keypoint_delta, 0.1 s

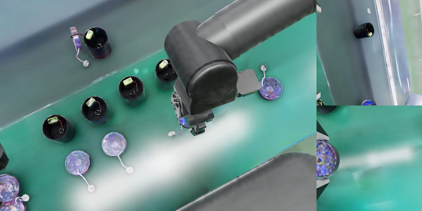R 77 742 146, 0 100 -1, 34 -1 -94, 60. L -371 619 63, -18 57 80, 98 3 20, 107. Camera 786, 0 97 23, 100 0 0

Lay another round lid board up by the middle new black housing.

R470496493483499477518501527
